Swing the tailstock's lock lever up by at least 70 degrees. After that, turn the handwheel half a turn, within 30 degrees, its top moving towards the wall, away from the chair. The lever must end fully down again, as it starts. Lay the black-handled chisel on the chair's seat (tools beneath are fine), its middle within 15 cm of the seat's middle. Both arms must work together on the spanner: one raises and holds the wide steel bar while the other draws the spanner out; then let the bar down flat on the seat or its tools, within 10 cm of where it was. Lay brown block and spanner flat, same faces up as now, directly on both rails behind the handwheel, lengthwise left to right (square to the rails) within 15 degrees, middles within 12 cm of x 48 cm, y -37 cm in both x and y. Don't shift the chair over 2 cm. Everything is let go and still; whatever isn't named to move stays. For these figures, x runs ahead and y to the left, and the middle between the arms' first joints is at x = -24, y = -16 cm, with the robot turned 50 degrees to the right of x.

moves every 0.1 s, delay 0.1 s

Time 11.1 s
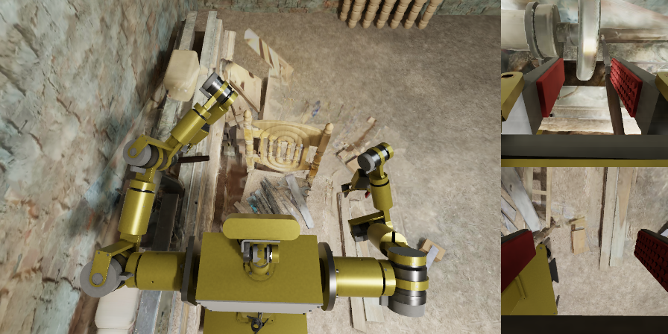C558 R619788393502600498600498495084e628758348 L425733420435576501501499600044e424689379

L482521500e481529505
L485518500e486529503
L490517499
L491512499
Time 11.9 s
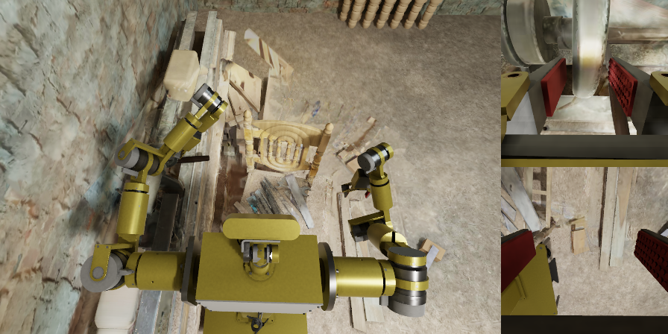C558 R619788393502600498600498495084e628758348 L417742421435576501501499600039e416699381

L500500500500500500492
L499500500500500500492
L500500500500500500492
L500500500500500500492
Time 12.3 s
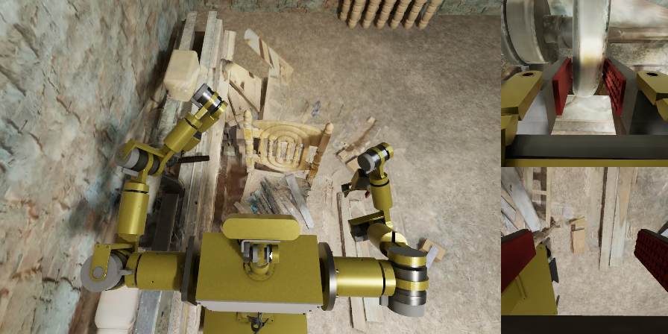C558 R619788393502600498600498495084e628758348 L417742421436576501501500600029e416700381

L500500500500500500492
L500500500500500500492
L500500500500500500495
L500500500500500500495
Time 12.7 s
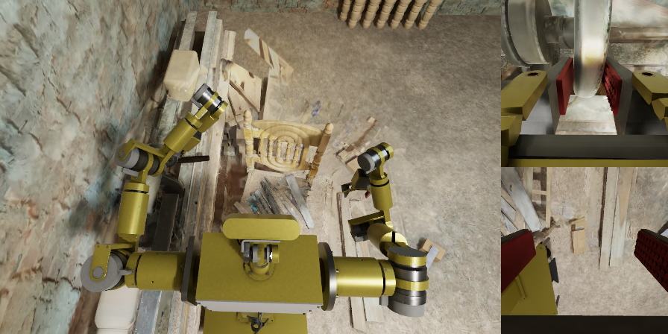C558 R619788393502600498600498495084e628758348 L417742420435576501501500600026e416700381

L500500500500500500506
hold
hold
hold
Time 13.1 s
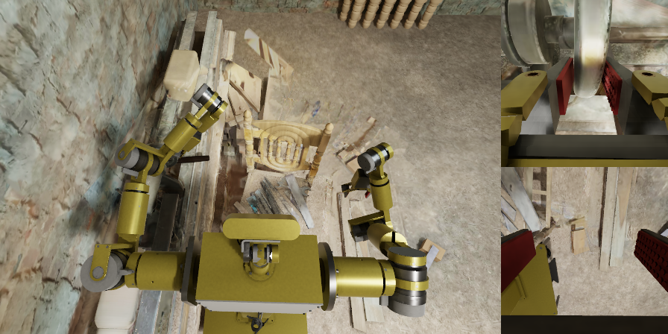C558 R619788393502600498600498495084e628758348 L417742420435576501501500600026e415699381

L498496500500500497500
L496492500500500494500
L494489500500500491500
L492487500500500490500
L490487500501499490500
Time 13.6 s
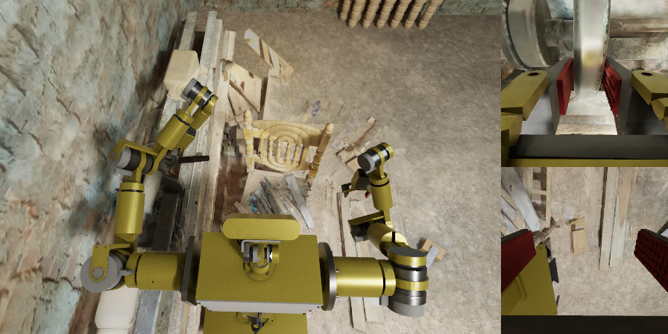C558 R619788393502600498600498495084e628758348 L415739421445584500502501600025e409698381

L489488500501499490500
L488490500500500490500
L488491500500500490500
L487492500500499490500
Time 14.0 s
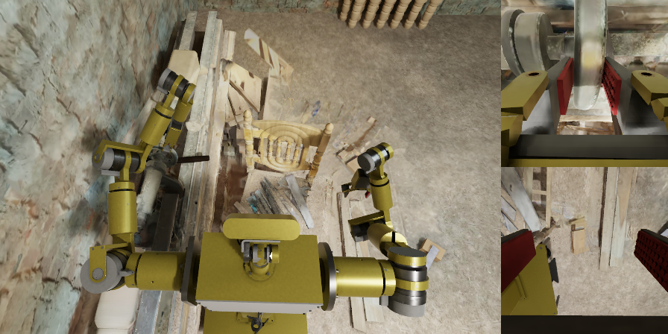C558 R619788393502600498600498495084e628758348 L411735421458591500502501600025e399695381

L486493500500499490500
L486495500500500490500
L485496500500500490500
L484498500500499490500
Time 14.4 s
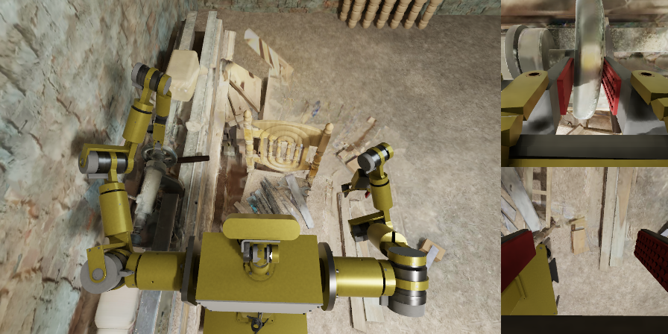C558 R619788393502600498600498495084e628758348 L406733421470596500502501600025e391695380

L485500500500499490500
L485502499500499490500
L485503499500500490500
L485504500500500490500
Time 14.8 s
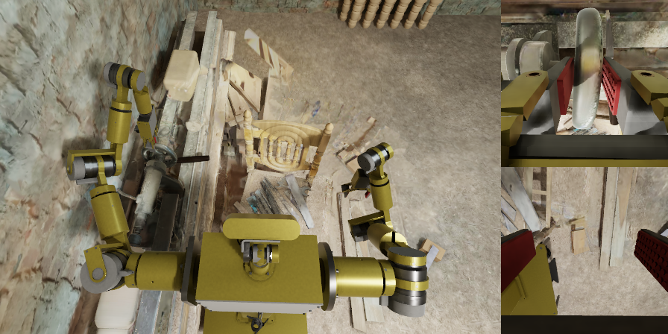C558 R619788393502600498600498495084e628758348 L399733421487599500503501600025e380697377

L485505500500499490500e474504490
L488505499500499492500e477503491
L489505499500499494500
L494503500500499497500
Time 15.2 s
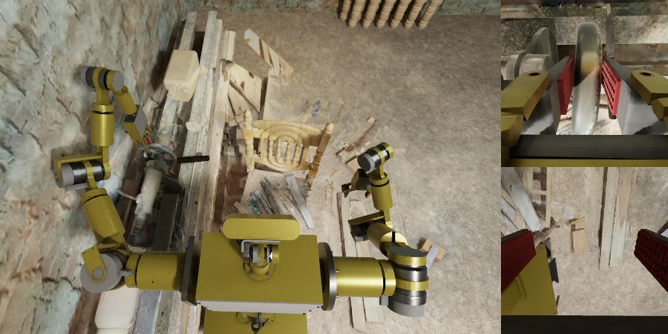C558 R619788393502600498600498495084e628758348 L395734421498600500503500600025e373698374

L498501499
hold
hold
L500500500500499500522
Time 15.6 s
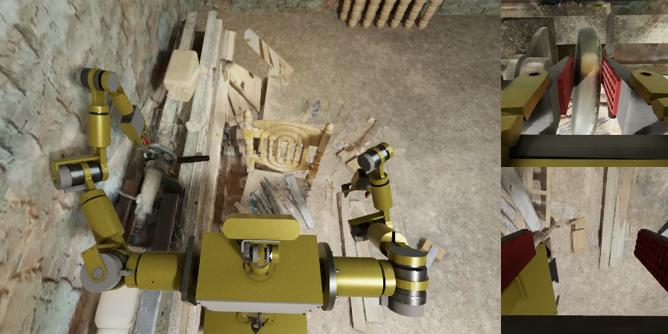C558 R619788393502600498600498495084e628758348 L394735421500600500503500600025e371699374

L500500500500499500522
L500500500500500500517
L500500500500500500505
hold
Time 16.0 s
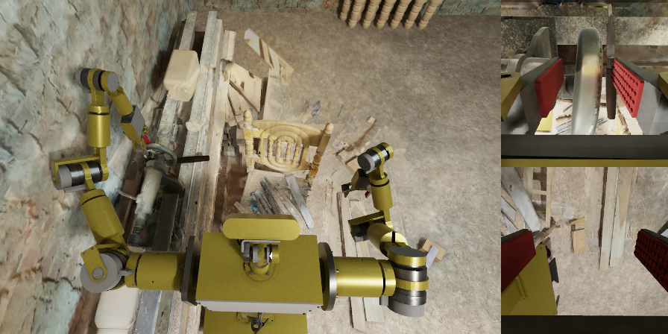C558 R619788393502600498600498495084e628758348 L394735421500600500501500600045e371699374

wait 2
L505497500500500503500
L510494500500500507500
L519493499500501514500
L526492498500501519500
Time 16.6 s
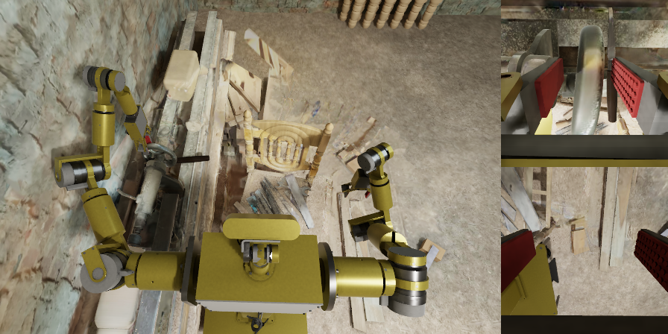C558 R619788393502600498600498495084e628758348 L397734420489599499501501600045e378697376

L529497499500500520500
L530502499500500519500
L528509498500501519500
L526513497500501520500
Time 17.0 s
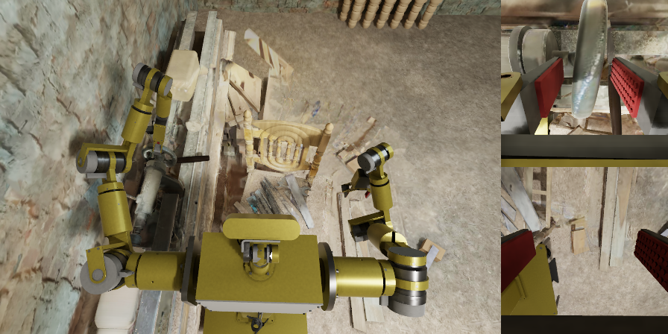C558 R619788393502600498600498495084e628758348 L408733420464593500500500600045e393694380

L522518497500501520500
L519521497500500519500
L512517498500500513500
L507511499500501508500
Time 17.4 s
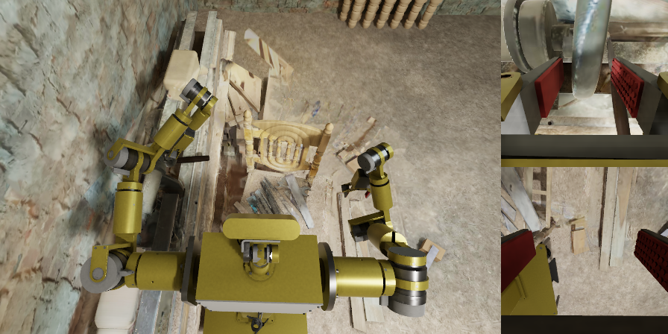C558 R619788393502600498600498495084e628758348 L417741418438579501501500600045e410697382

L502506499500500504500
L501502500e505507500
Le503505500
hold
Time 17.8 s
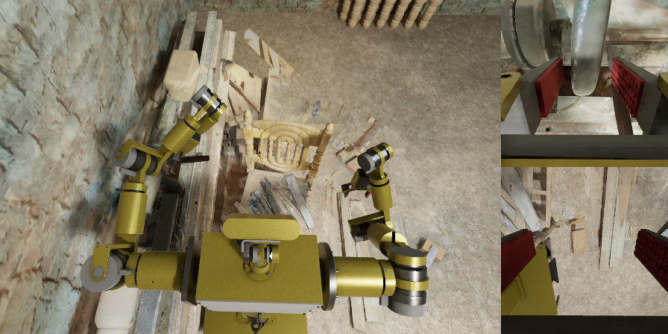C558 R619788393502600498600498495084e628758348 L417742419435576501501499600045e414700381

hold
hold
hold
hold
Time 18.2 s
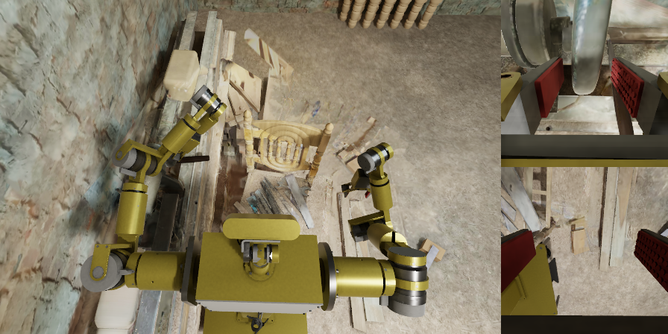C558 R619788393502600498600498495084e628758348 L417742419436576501501499600045e414700381

L500500500500500500495
L500500500500500500495
L500500499500500500495
L500500500500500500492
L500500500500500500492
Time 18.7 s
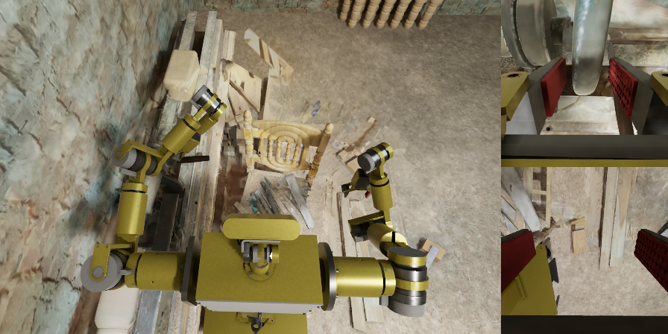C558 R619788393502600498600498495084e628758348 L417742418436576501501499600038e414700381

L500500500500500500492
L500500500500500500492
L500500500500500500492
L500500500500500500492
